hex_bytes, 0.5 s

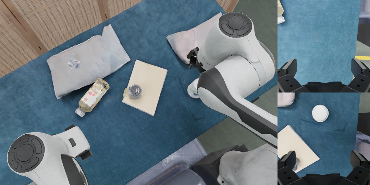R 201 818 308, -1 100 1, 54 1 -84, 85. L -209 814 44, -1 100 2, 55 2 -83, 85. Camera 1124, 0 95 30, 100 0 0

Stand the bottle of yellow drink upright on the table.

833455CC67FE7F9842002A13413C21882A78642004
